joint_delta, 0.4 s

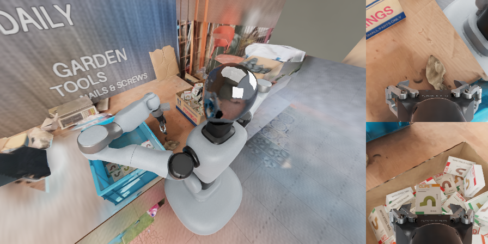R joints -146 -10 110 86 38 -35 -66, 502 -404 215, 28 39 -88, 81 -58 0, 89. L joints 136 49 -107 -110 -31 32 71, 378 39 225, -4 -21 -98, -84 53 -8, 102. Camera -190 343 991, 52 -43 -74, -63 -77 0

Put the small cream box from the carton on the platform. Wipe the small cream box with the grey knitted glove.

R542499451500512505507499 L554606625453596545365500
